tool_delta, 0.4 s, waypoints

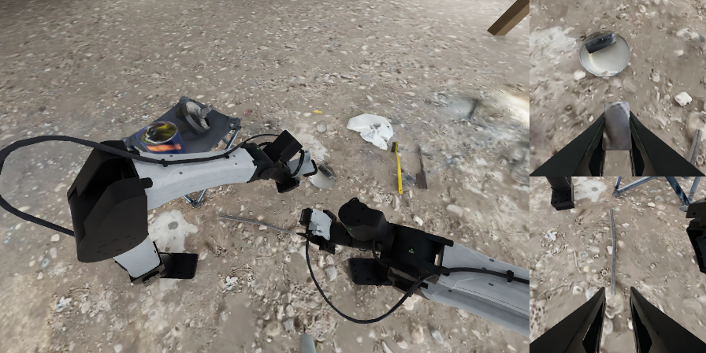R 103 486 58, -71 67 19, 26 1 96, 34. L 96 498 220, 55 83 10, 22 -3 -98, 27. Camera 568, -2 90 44, 100 2 0

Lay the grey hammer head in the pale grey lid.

R500500500500500500500 L577479568529519469473
